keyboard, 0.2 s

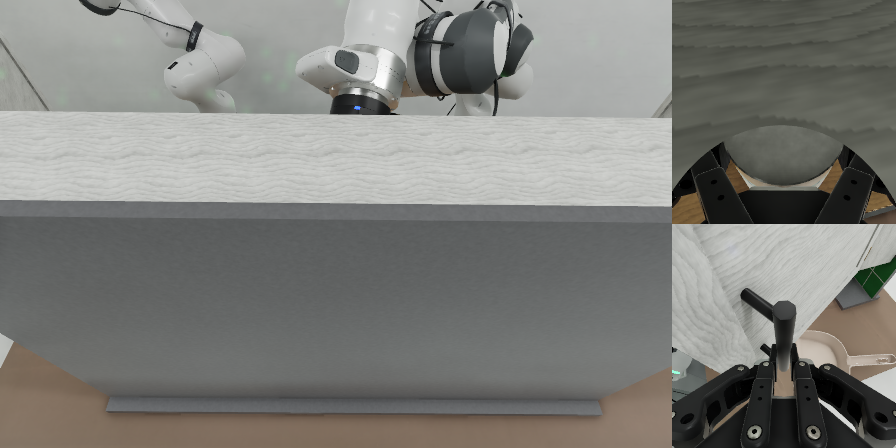R -660 523 685, 71 65 -26, -34 0 -94, 16. L 1 390 280, -21 52 -82, -97 -1 24, 77. Camera 879, 1 80 60, 100 -1 0

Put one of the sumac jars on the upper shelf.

R> x15 L> f1 x41
